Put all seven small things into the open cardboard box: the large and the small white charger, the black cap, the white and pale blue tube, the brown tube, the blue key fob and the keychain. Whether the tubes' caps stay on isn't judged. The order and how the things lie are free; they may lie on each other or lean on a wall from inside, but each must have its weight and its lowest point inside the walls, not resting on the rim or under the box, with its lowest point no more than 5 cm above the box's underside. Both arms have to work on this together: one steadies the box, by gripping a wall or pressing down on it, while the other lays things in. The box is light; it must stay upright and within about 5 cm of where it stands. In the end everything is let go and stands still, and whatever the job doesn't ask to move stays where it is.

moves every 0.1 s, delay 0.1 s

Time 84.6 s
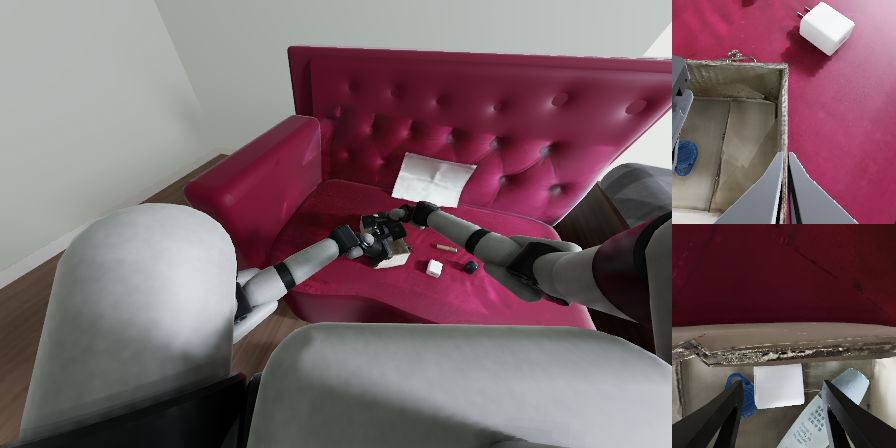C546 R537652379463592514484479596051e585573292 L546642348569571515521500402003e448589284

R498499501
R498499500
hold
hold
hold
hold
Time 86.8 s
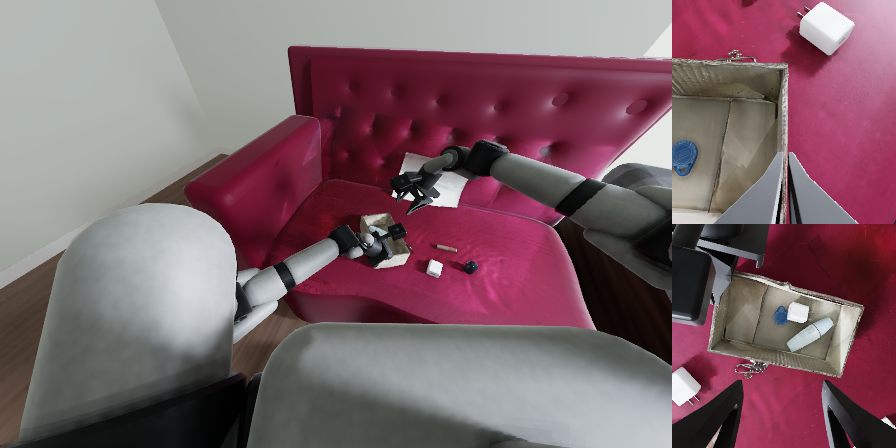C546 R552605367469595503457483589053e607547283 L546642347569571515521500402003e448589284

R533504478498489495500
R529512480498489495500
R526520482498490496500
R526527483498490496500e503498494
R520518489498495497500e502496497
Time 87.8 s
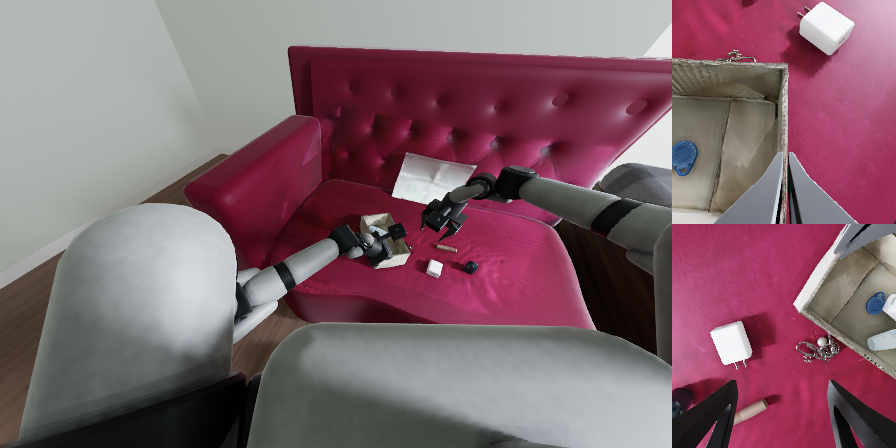C546 R574622352481598491431493572058e612546276 L546642347569571515521500402003e448589284

R515525489499493498500
R518527489499494498500
R512523490498496498500
R508517492499495499500
R507515494500495499500
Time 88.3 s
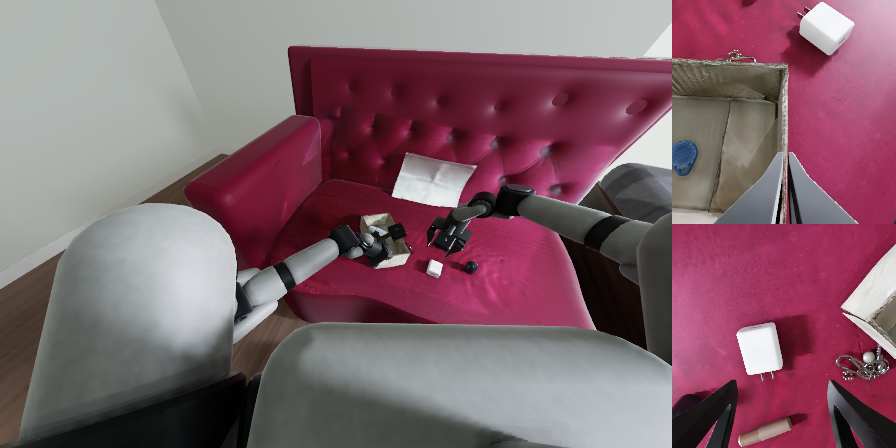C546 R581634346486598488424497565058e612551276 L546642347569571515521500402003e448589284

R509513496500497499500
R507512495499497500500
R505510495
R504508497500498500500
R504506498
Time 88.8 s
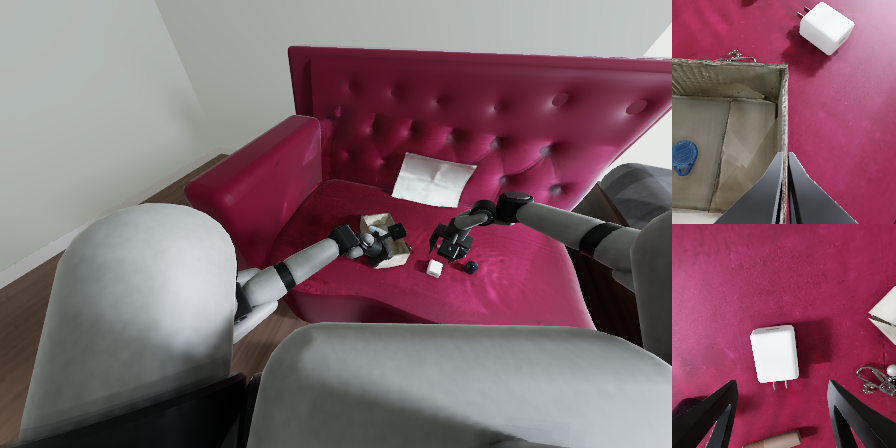C546 R585639344488598487420498561058e611553276 L546642347569571515521500402003e448589284

R503506498500498499500
R503506498
R503506498500498500500
R503504498
R501502499
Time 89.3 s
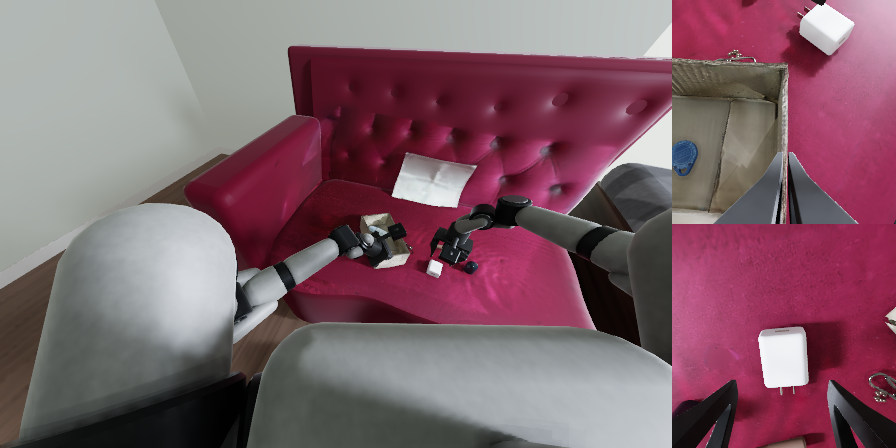C546 R586642343490599487419499558058e611555276 L546642347569571515521500402003e448589284

hold
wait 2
R499512502
R499524504
R497531499
R496528497
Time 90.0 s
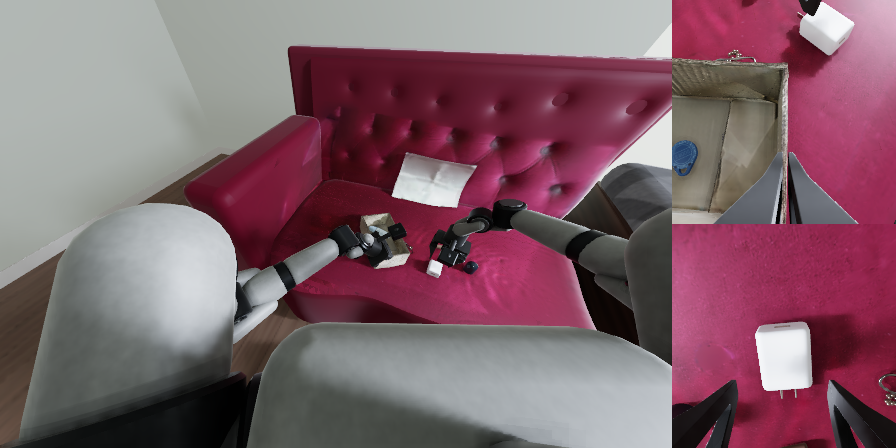C546 R587648345490599488419499558058e609559277 L546642347569571515521500402003e448589284

R497520499
R499514501
R498506501500499501460
R499501501500499501460
R500500500500500500460
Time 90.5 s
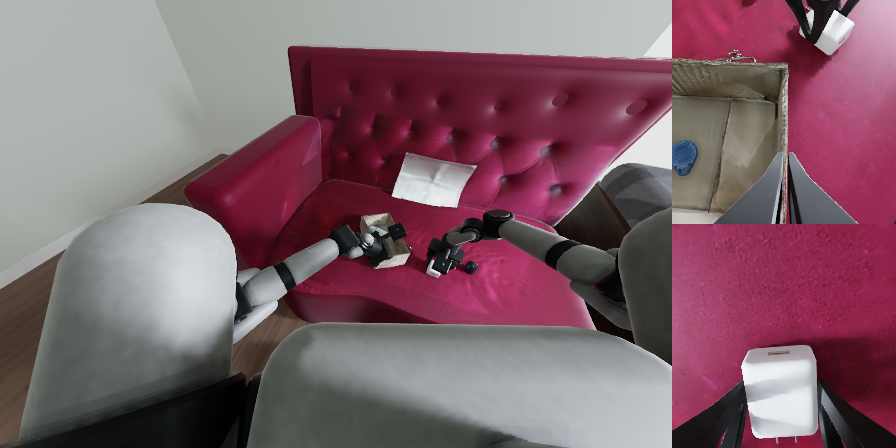C546 R586656344489599487418499557043e605565279 L546642347569571515521500402003e448589284

R501500500500500500460
R500500500499500500460
R500500500500500500460
R500493500
R501485499
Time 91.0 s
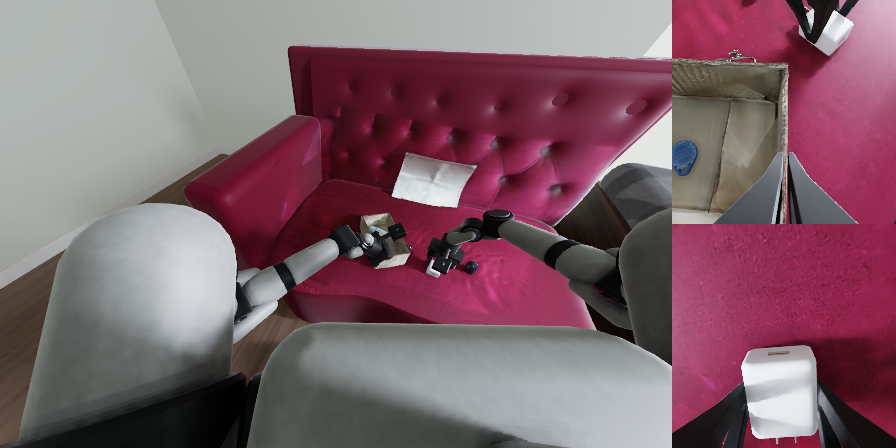C546 R586656344488598487418498557042e606564279 L546642347569571515521500402003e448589284

R502468500
R505454501
R506465505
R507485505
R504500499
